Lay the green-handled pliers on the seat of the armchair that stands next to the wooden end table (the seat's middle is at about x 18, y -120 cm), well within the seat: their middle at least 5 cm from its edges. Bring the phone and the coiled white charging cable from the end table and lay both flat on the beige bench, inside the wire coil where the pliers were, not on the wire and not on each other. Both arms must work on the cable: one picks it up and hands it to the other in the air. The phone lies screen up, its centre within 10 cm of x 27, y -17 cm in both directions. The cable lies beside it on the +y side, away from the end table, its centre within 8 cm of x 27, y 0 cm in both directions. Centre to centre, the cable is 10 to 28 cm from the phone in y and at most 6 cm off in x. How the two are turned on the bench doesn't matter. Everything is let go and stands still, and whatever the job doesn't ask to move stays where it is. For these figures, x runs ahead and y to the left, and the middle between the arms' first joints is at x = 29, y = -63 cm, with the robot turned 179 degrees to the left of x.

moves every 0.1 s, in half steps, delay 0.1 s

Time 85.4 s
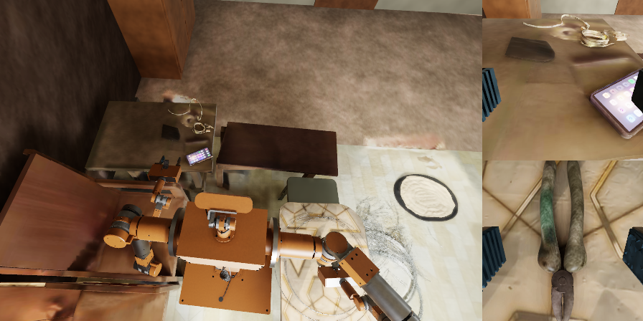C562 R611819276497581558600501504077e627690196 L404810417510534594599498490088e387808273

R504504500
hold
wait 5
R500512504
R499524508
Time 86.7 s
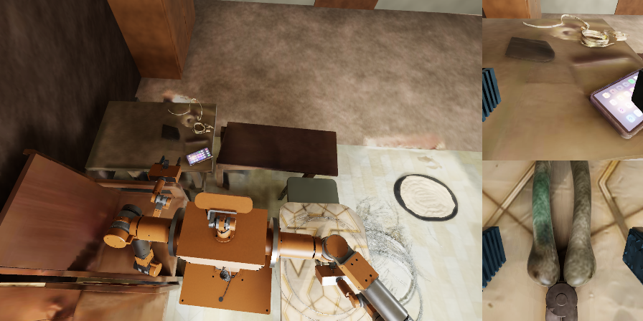C562 R611830278497581559600501504077e628703194 L404810417510534594599498490088e387808273

R498526502
R500514502
R500506502500500500460
R500502500500500500460
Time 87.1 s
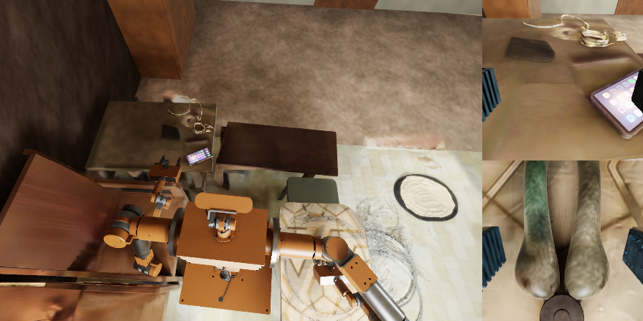C562 R611835279497581559600501505072e628709194 L404810417510534594599498490088e387808273

R500500500500500500460
R500500500500500500460
R500500500500500500460
R500500500500500500460
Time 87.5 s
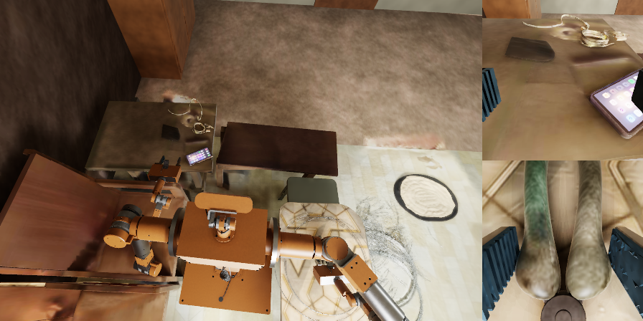C562 R611835279497581559600501505057e629709194 L404810417510534594599498490088e387808273

hold
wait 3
R500490504 L504498500500502500492
R501480506 L510500497498506502492
R494464515 L519498492496512504500
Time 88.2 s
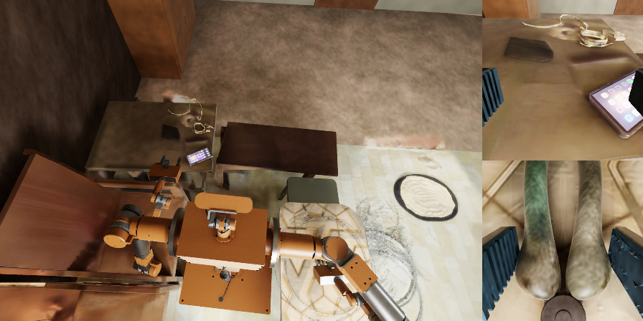C562 R611834279497581559600501505057e629708194 L405810417512534593599498488083e385808273

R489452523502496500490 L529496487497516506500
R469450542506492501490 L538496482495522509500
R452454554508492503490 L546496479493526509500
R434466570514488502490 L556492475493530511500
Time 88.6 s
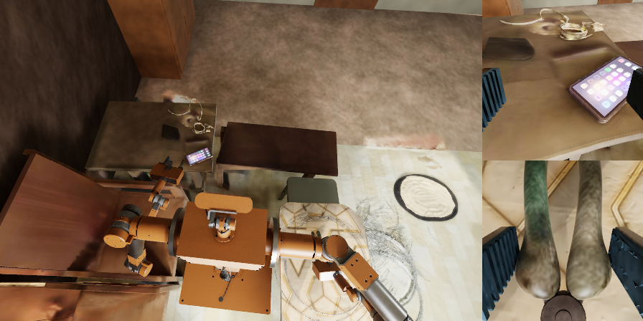C562 R606824286494579560600502509055e629706194 L412809414523538589597502475081e374806276

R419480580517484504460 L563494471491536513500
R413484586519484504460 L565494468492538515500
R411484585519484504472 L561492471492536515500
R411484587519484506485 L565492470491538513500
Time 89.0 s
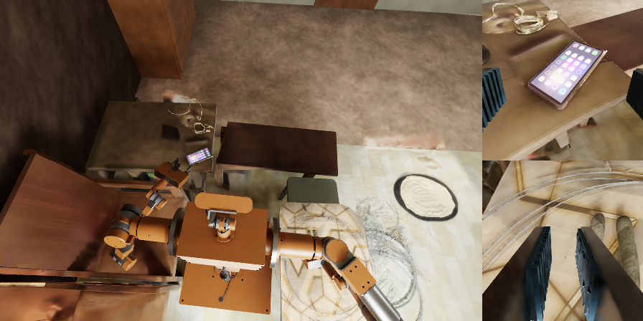C562 R589820302484572568598502520009e628722194 L426809407541548578586508450081e357802287

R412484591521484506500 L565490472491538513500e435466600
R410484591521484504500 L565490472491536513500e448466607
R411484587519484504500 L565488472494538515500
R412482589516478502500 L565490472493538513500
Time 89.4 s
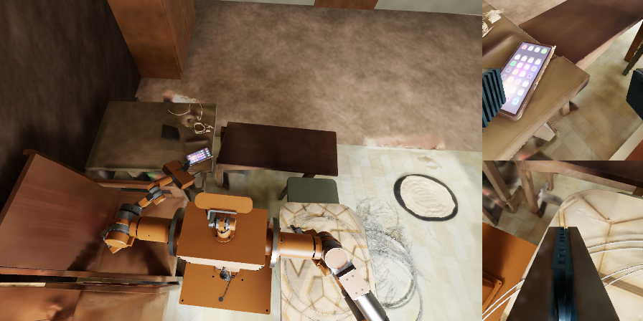C562 R569817320473561574595502533000e626749201 L441808400556558560567511427081e346795308

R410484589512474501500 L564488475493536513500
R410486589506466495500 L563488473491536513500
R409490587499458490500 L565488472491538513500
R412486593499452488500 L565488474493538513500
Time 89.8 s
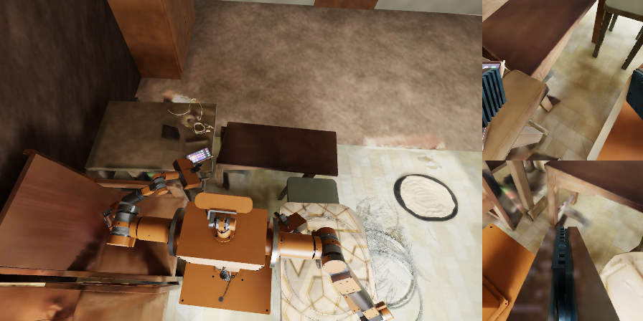C562 R549816337457560568584499554000e627779225 L455806392564568537542510410081e346789331

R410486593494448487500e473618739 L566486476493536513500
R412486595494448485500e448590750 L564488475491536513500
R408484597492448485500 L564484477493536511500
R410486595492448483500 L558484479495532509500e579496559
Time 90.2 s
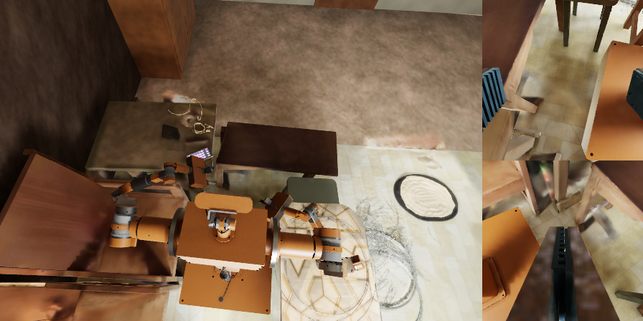C562 R530816354442570542556497583000e621800273 L469805386563576514514506401081e355783352

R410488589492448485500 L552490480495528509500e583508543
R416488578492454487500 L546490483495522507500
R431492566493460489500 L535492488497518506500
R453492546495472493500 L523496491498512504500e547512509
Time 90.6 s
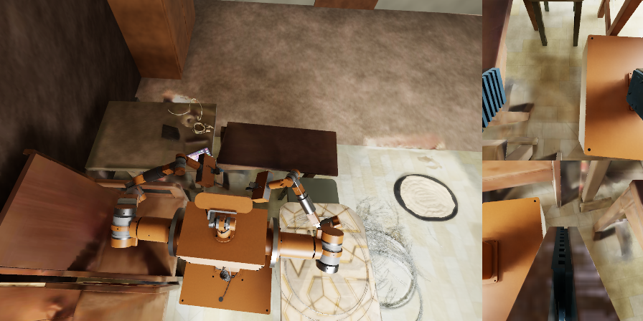C562 R512815371440579515522498598000e606799315 L479804381559581498494502400081e369782362

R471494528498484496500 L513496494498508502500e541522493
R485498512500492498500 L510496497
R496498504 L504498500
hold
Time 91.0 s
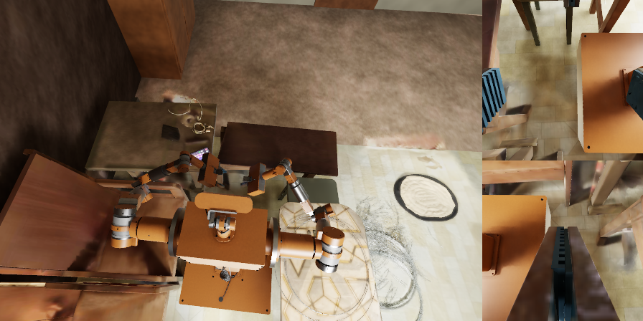C562 R507814376441581507511500599000e600795327 L482803380557582494489500401081e376783363

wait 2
R511500493500504502500
R523498487500508504500
R549498472503516508500
R572496462505522509500
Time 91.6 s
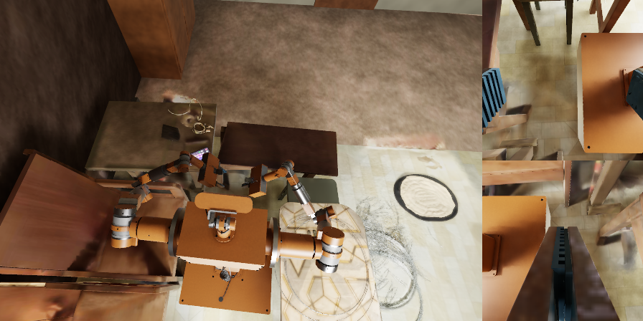C562 R510813374440579510515499599000e604796321 L482803380557582494489500401081e376783363

R595498451505526511500
R606496443506530513500
R613500437506534513500
R612500437506534513500
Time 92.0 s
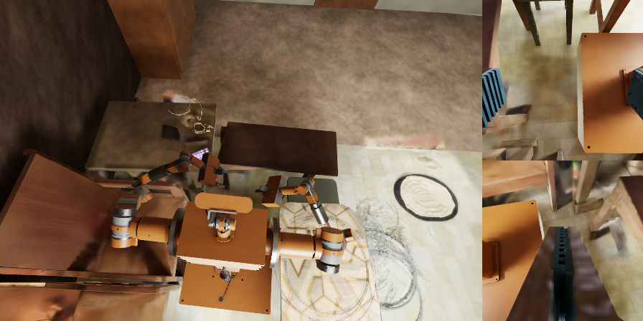C562 R530811364435571527535497593000e622798294 L482803380557582494489500401081e376783363

R613502435504532514500
R611502435504530514500
R609504429501532510540
R608508421499534508540
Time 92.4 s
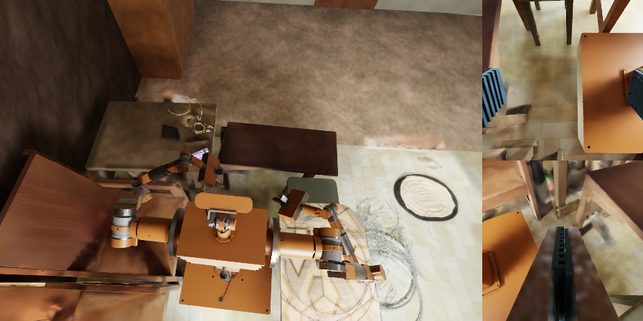C562 R553809352436561547558498581004e639785253 L482803380557582494489500401081e376783363

R595512413494534505540e523360328
R587516401490536501540e501354349
R576516393486538498540
R572518387479538494531
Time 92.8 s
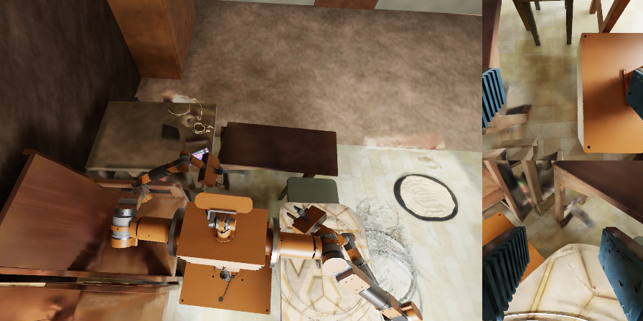C562 R574810335450561562579501562051e642756218 L482803380557582494489500401081e376783363

R570516387479540494518
R572516387481540492506
R572514387481542494500
R570514387481542494500
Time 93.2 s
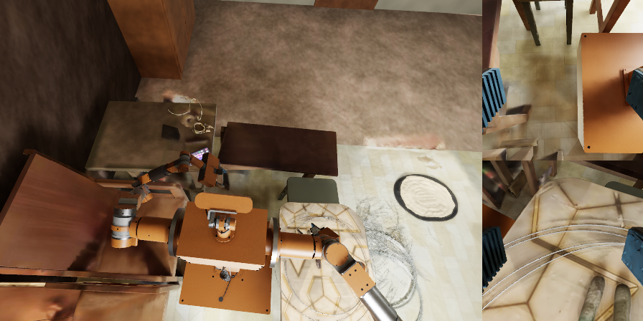C562 R590812312473571565594504535076e629728196 L482803380557582494489500401081e376783363

R564518394481538494500
R561520402483534494500
R544522430487526495500
R529526450490518497500
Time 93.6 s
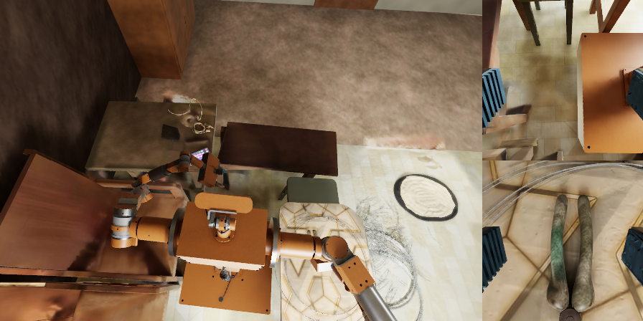C562 R603816292493579561600502509076e615707187 L482803380557582494489500401081e376783363

R515520476498510498500e487500495
R505516493e506506501
R502508498
hold
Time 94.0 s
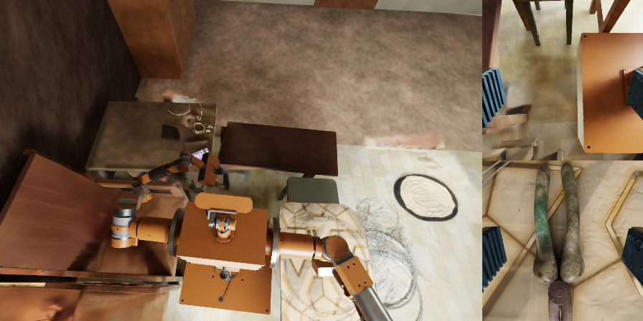C562 R607820287498581559600501502076e611707186 L482803380557582494489500401081e376783363

hold
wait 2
R498512500500498500500e498514498
R496524498498496500500e508522501
R494542499500494500500
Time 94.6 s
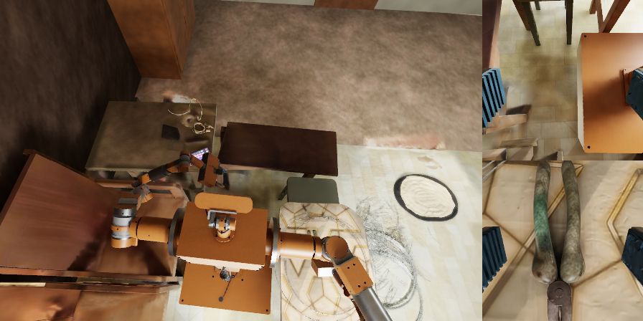C562 R606822287498581559600500503076e612709186 L482803380557582494489500401081e376783363

R494556499500492500500
R496552498
R498542502
R498528502
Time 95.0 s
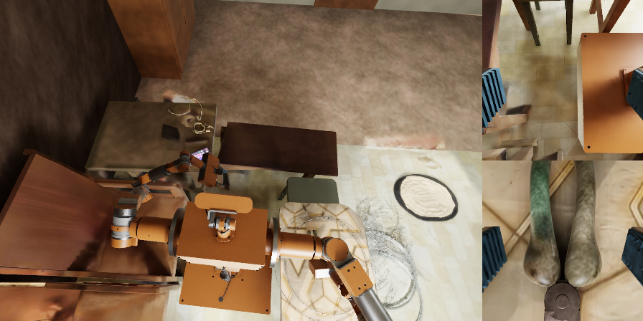C562 R605832286495581558600501507076e616717187 L482803380557582494489500401081e376783363

R500516502
R502506502502500500460
R500500502502500500460
R498500498500500500460e494502499
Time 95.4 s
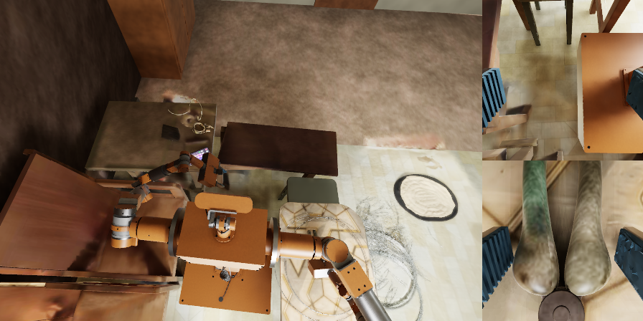C562 R605835287495581559600501507062e617720188 L482803380557582494489500401081e376783363

R500500500500500500460
R500500500500500500460
R500500500500500500460
hold
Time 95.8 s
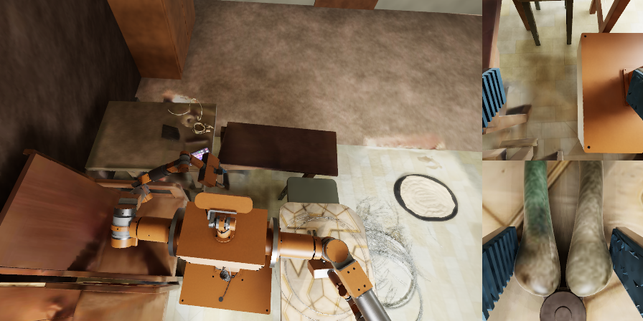C562 R605835286495581559600501507057e616720187 L482803380557582494489500401081e376783363

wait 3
R500490504
R501480506
R494462517500498500490
R487448528502496500490 Le517518486
R471448548508492503490 Le518520484
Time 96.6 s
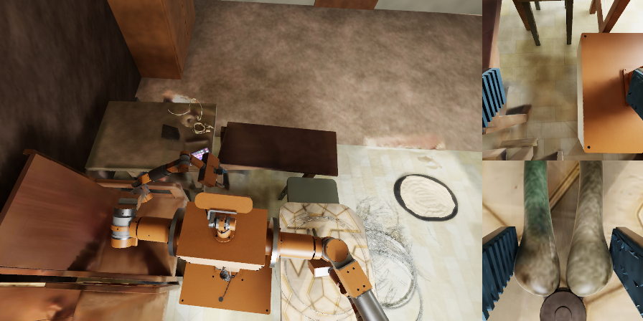C562 R604830289494581558600501509057e613720186 L482803380557582494489501401081e376783363

R453454560511484505490
R432468576515478504490
R420480588517474506490
R416482592519472508490e534606534
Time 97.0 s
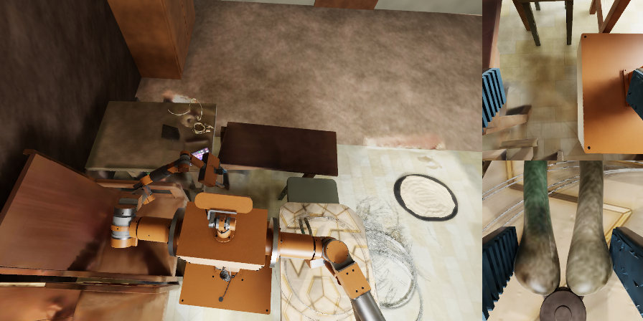C562 R592822302483576563597503523057e613728188 L482803380557582494489500401081e378785362

R416480594521472508490e538614548 Le515514488
R416480596521470506490 Le515514488
R414482594519470506490
R412482593519470508490
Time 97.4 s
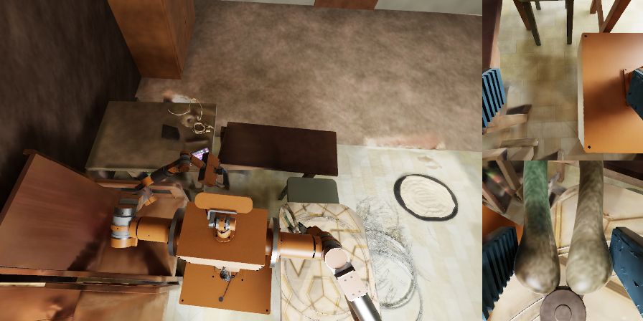C562 R573819321464565567590504544057e619753198 L482803380557582494489501401081e379786361

R414478596521470506490
R412484593512468501490 L500498500
R408484593508466497490
R406482591503462492490
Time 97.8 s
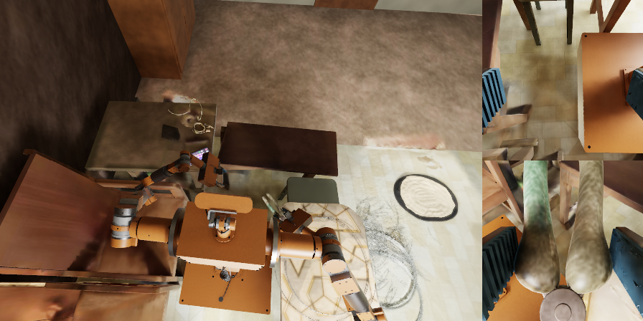C562 R553817339447559561576501565057e621781223 L482803380557582494489501401081e379787361

R406484589498458486490e484616729
R401484588496456482490e469588751
R401484586494454481490 Le507508493
R399484586494454483490 Le507508493
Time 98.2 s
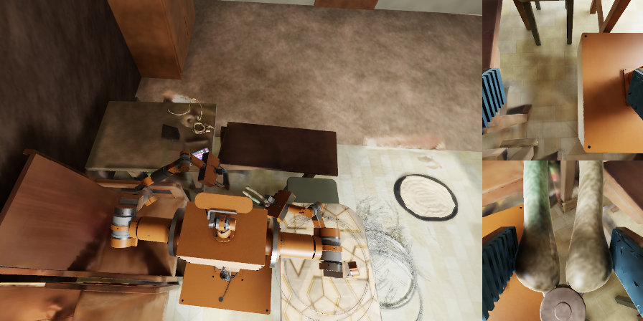C562 R533817356438569538550498586057e615803269 L482803380557582494489501401081e380787360

R399488582492456483490 L500500500
R408488573492462485490
R419486564494466487490
R446492542497476490490 L500498500
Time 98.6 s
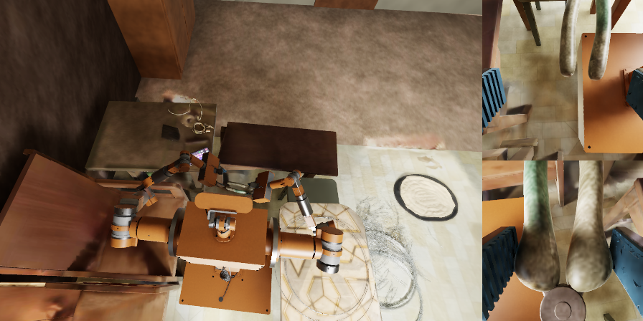C562 R513816371440579513521500598057e601803311 L482803380557582494489501401081e380787360

R467492526499486494490
R483496512500492498490
R496500504
R500500500
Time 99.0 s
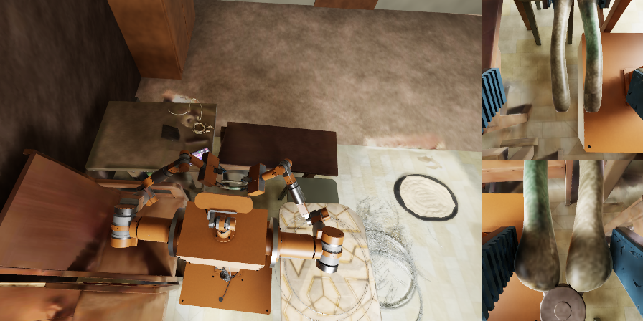C562 R507815376442581506511500599057e594798324 L482803381557582494489501401081e380787360

hold
hold
L504508500
L510514499
L522526499500502498500
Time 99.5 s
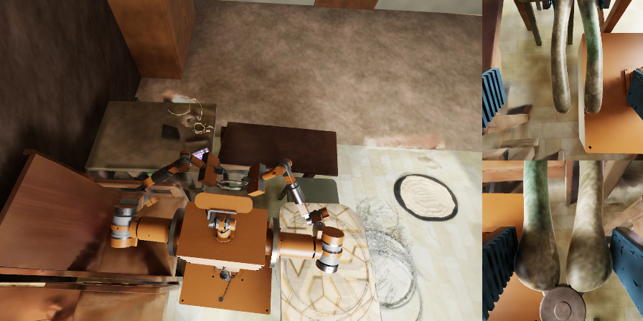C562 R507815376442581506511500599057e594798324 L482804381558582495489501401081e381788359

L530536499500504498500
L530540497498504500500
L532540498498504500500
L522530499e526518483
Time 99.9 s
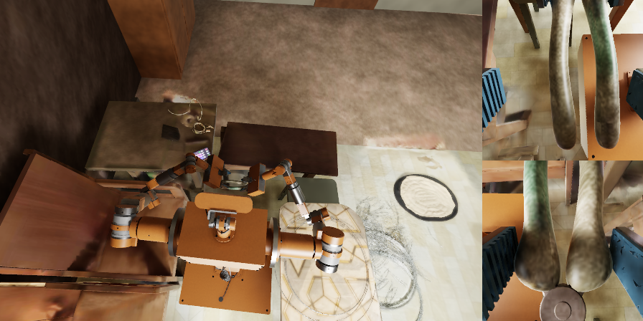C562 R507815376442581506511500599057e594798324 L488811381558581493487501401081e384791357

L514518498500502500500e522516481
L510508497500502498460
L502502498500500500460
L500502502500500500460
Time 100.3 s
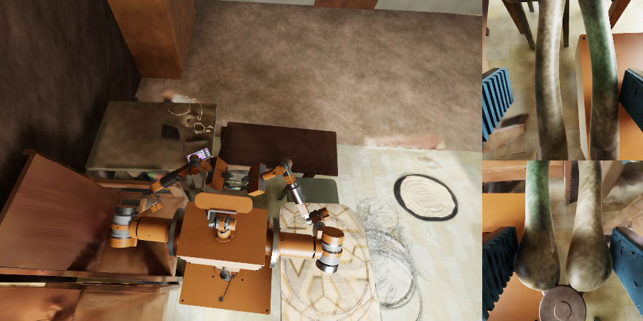C562 R508815377442581507512500599057e594798324 L491815379558581491485500401065e388793354

L500500502500500500460
L500500502500500500460
L500500502500500500460
L498500502502500500460
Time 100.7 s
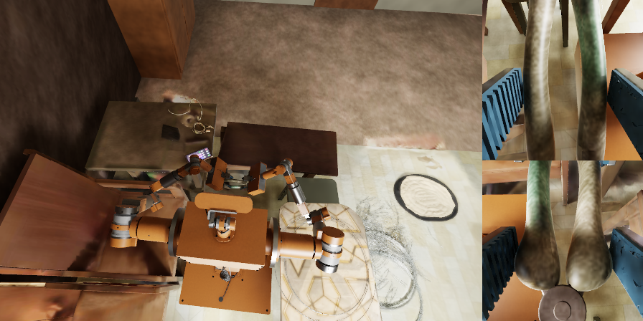C562 R508814378442581508513500599057e594798324 L491815379558581490484499401055e388793354

hold
hold
hold
hold
L500500502500500500520
